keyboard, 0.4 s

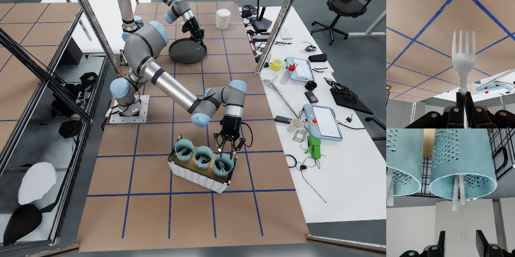R 145 687 240, -16 48 -86, 98 1 -18, 40. L 67 755 1109, 50 67 -54, 72 1 69, 7. Camera 1022, 0 88 48, 100 0 0

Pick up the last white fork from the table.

R> x1 L> x7
